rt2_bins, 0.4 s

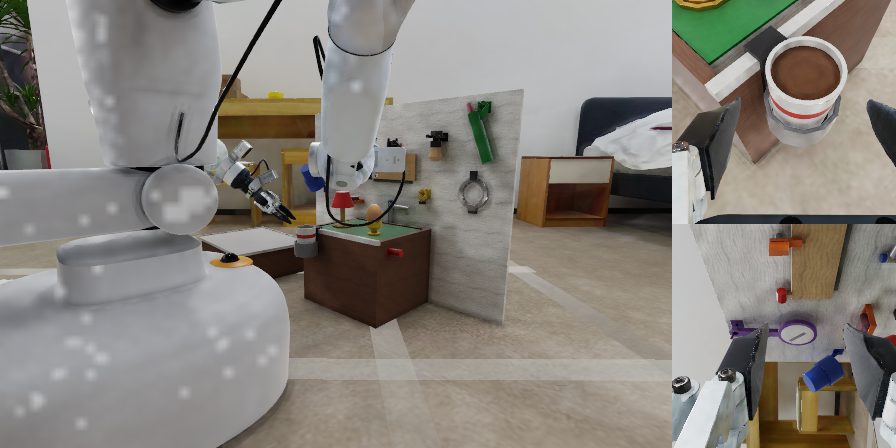R 427 -137 442, 82 57 0, 0 0 -100, 41. L 343 114 266, 59 -49 -65, -65 -76 -1, 72. Camera -212 -768 448, 62 76 -18, 77 -63 0

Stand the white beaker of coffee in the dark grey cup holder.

0 128 128 128 128 128 128 143 105 130 165 127 128 127 0
